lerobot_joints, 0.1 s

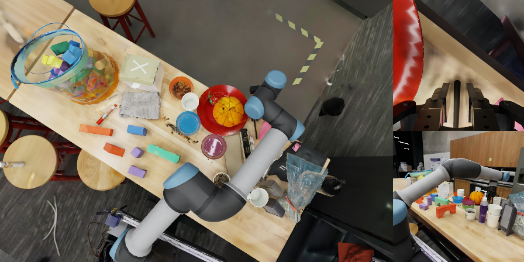R joints -198 -27 36 -82 -102 -47, 778 -167 24, -33 -11 -94, 49 -87 -7, 17. Camera 497 30 1078, 11 4 -99, 38 -92 0
{"j1.pos": -198.1, "j2.pos": -27.4, "j3.pos": 36.0, "j4.pos": -81.9, "j5.pos": -102.2, "j6.pos": -46.7, "grip.pos": 19}

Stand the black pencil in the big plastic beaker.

{"j1.pos": -198.1, "j2.pos": -27.4, "j3.pos": 36.0, "j4.pos": -81.8, "j5.pos": -102.2, "j6.pos": -46.7, "grip.pos": 0}
